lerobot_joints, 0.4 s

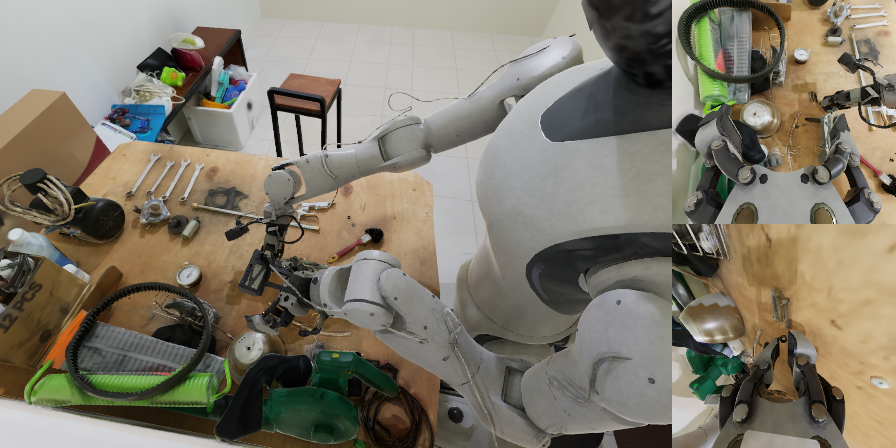R joints -30 -87 49 -29 -15 3 60, 546 -7 25, 13 64 -76, 0 -77 -64, 10. L joints 81 -89 -72 -123 95 12 -67, 479 137 228, 83 -8 -56, -9 -100 1, 120. Camera 304 355 812, 9 -57 -82, -99 -15 0
{"right_j1.pos": -29.8, "right_j2.pos": -86.9, "right_j3.pos": 49.2, "right_j4.pos": -28.7, "right_j5.pos": -14.7, "right_j6.pos": 3.0, "right_j7.pos": 60.0, "right_grip.pos": 8, "left_j1.pos": 80.9, "left_j2.pos": -89.3, "left_j3.pos": -72.0, "left_j4.pos": -122.6, "left_j5.pos": 94.8, "left_j6.pos": 11.6, "left_j7.pos": -66.6, "left_grip.pos": 99}

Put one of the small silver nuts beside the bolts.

{"right_j1.pos": -28.2, "right_j2.pos": -89.3, "right_j3.pos": 48.8, "right_j4.pos": -23.8, "right_j5.pos": -15.1, "right_j6.pos": 1.3, "right_j7.pos": 58.7, "right_grip.pos": 18, "left_j1.pos": 80.9, "left_j2.pos": -89.3, "left_j3.pos": -72.0, "left_j4.pos": -122.6, "left_j5.pos": 94.8, "left_j6.pos": 11.6, "left_j7.pos": -66.6, "left_grip.pos": 100}
